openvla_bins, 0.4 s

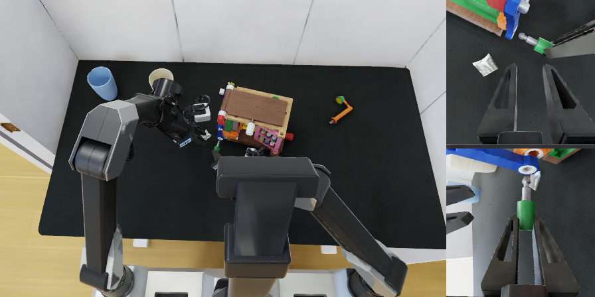R -20 18 987, -41 -62 67, 47 48 74, 15. L -60 -33 957, 63 28 73, 18 85 -49, 27. Camera 968, -1 -39 -92

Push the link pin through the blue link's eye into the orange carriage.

129 122 131 128 128 128 0 128 129 128 127 128 128 76
